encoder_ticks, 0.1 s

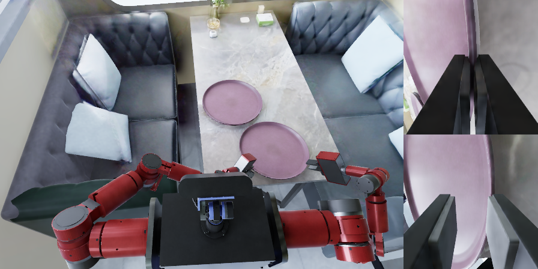R joints 104 -53 101 118 68 -90 -116, 327 -486 364, 53 51 -68, -46 -50 -73, 20. L joints -149 -125 -150 -59 -22 49 8, 344 -202 341, 46 -57 -68, -43 52 -73, 2. Camera -151 31 1366, 56 -1 -83, -5 -100 -2
3227,1441,3195,3390,2819,1029,730,20,357,624,340,1373,1802,2607,2144,2

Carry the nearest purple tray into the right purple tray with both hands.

3216,1436,3191,3399,2803,1031,735,20,357,624,340,1374,1802,2607,2144,0
